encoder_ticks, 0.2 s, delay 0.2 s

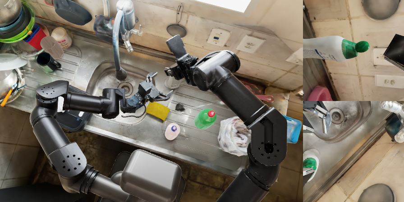R joints -116 -13 104 -76 -123 57 -12, 519 71 310, 33 40 -86, 80 -60 3, 53. L joints -63 59 -100 -119 65 -13 36, 497 86 178, 86 -48 -17, -49 -87 0, 106. Camera 124 5 1201, 24 10 -96, 38 -93 -1
728,1896,3226,1180,646,2694,1915,53,1328,2722,910,690,2790,1901,2462,106

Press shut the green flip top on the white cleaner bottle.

739,1906,3227,1198,642,2682,1906,53,1328,2722,910,690,2791,1901,2462,107
